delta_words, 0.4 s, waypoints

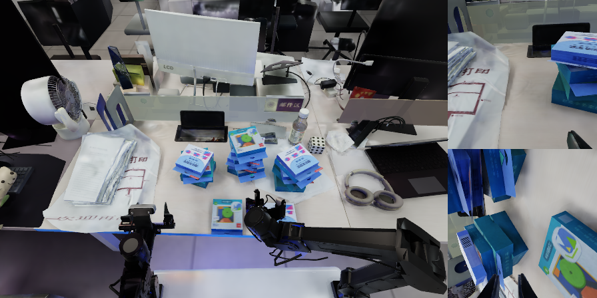R 70 732 359, -27 51 81, 2 85 -53, 14. L -255 716 340, -6 15 99, 100 7 5, 88. Camera 858, -1 77 63, 100 2 0

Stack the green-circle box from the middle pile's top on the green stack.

R right 58 up 61 away 103 tipaway 16 ccw 6 open 1 L right 0
